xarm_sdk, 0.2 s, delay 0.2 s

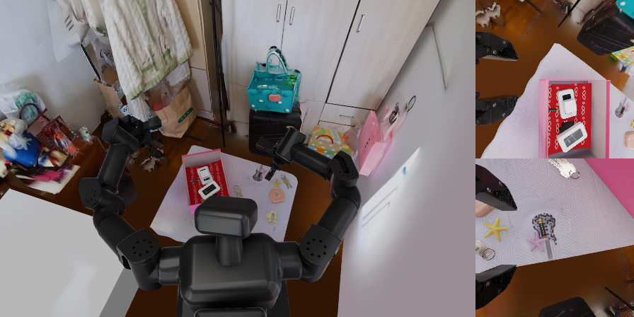R 522 -205 53, 11 18 -98, 85 -52 0, 59. L 587 316 170, 8 -42 -90, -98 -19 0, 25. Camera -184 -10 1304, 53 -2 -84, -3 -100 1
right.set_servo_cartesian([521.7, -205.4, 53.4, -180.0, -12.0, 58.5])
right.set_gripper_position(604)
left.set_servo_cartesian([587.0, 315.6, 170.0, -179.7, -25.2, -79.3])
left.set_gripper_position(261)

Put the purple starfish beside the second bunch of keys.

right.set_servo_cartesian([538.1, -194.3, 51.7, -180.0, -11.8, 75.9])
right.set_gripper_position(605)
left.set_gripper_position(271)
